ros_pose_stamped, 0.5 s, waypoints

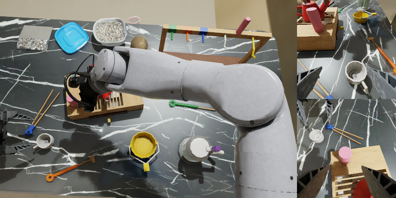R 389 208 149, -3 57 -82, 100 4 0, 57. L 273 374 81, 17 -78 -61, -98 -19 -2, 82. Camera 164 3 854, 30 -3 -95, 3 -100 4
right_pose: {position: {x: 0.3889, y: 0.2080, z: 0.1495}, orientation: {x: -0.660, y: -0.689, z: -0.207, w: 0.218}}
right_gripper: {position: 0.0568}
left_pose: {position: {x: 0.2726, y: 0.3744, z: 0.0812}, orientation: {x: 0.689, y: -0.574, z: 0.348, w: 0.274}}
left_gripper: {position: 0.0820}

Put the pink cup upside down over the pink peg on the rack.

right_pose: {position: {x: 0.3889, y: 0.2078, z: 0.1494}, orientation: {x: -0.659, y: -0.690, z: -0.207, w: 0.218}}
right_gripper: {position: 0.0565}
left_pose: {position: {x: 0.2501, y: 0.3947, z: 0.0649}, orientation: {x: 0.687, y: -0.591, z: 0.321, w: 0.276}}
left_gripper: {position: 0.0826}
